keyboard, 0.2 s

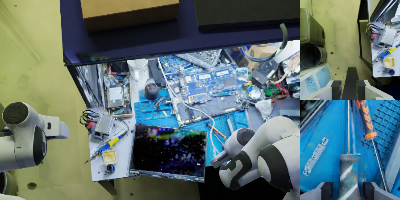R 330 1528 305, 0 100 0, 82 0 57, 37. L -371 1244 301, -3 100 0, 100 3 7, 19. Camera 1548, 0 94 33, 100 0 0

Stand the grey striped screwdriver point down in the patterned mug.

R> x37 L> z2
